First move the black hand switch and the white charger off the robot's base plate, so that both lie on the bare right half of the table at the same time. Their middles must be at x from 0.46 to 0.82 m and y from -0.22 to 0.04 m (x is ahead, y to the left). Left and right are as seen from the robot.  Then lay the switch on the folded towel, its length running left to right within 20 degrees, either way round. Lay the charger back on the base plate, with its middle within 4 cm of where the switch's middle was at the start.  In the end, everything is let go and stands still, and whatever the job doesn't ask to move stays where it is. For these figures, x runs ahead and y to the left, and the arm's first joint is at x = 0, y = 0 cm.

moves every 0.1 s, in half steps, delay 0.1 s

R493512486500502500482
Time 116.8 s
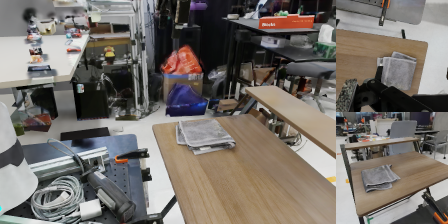C527 R502533430486599508464487592090e404449372

R484522472500502500482
R469544441499514504486
R458560415499524504500
R446572394498542507500
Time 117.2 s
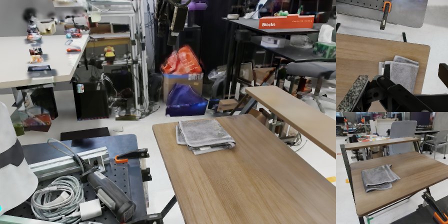C527 R500537427483598507466488593072e403449372

R436578385499554509500
R430582385500560511500
R426582386500564511500
R427582388500564511500
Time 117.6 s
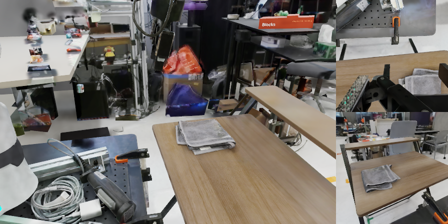C527 R492549410478597509490489599072e397449369

R428582390500566511500
R430582391500566511500
R430582391498566511500
R431584395498566511500
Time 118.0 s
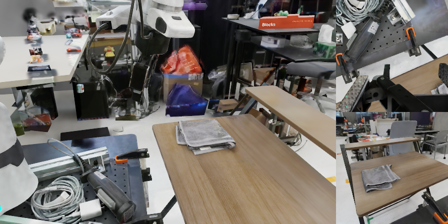C527 R482562393474595514521491597072e391450367

R431588399498566511500
R430596410498566511500
R431604418496566512500
R437604446497554510500
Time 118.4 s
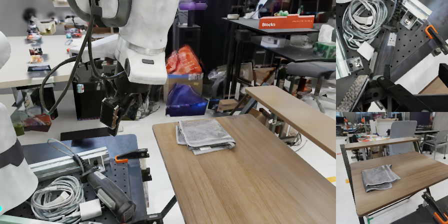C527 R472576377472594521551496586072e389450367

R444604467497544510500
R458586489498528505500
R470570500499518503500
R486542503501512502500
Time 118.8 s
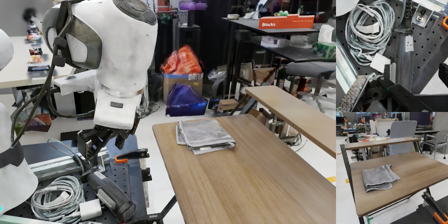C527 R463591372472593525567500575072e392450367

R496522501500508500500
R504508501500506500500
R506502500
R506500500
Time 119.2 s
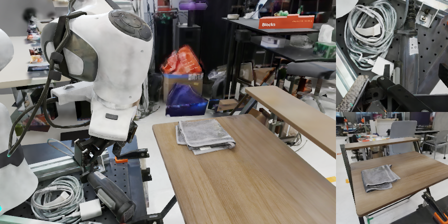C527 R461595372472592525568501573072e396450367

R506500500
R504500501
hold
hold
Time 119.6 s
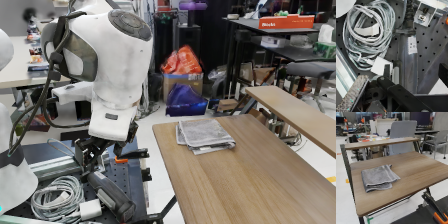C527 R462595372472593526569501572072e396450367

hold
hold
R497516503
R492534507
R483568517500502500500
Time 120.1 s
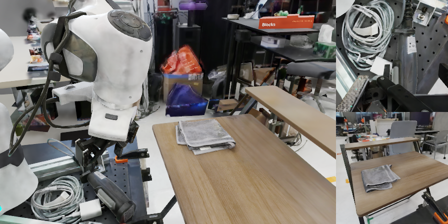C527 R462595372473593526570500571072e397449367

R471598527
R465610533
R463614532
R471594525501494502500
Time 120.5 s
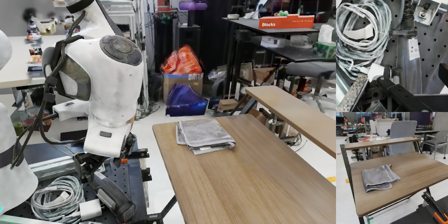C527 R460607376475593527573499569072e407450366

R478576521501494502500
R488548513501492502500
R497526510500492500500
R505510507500494500500
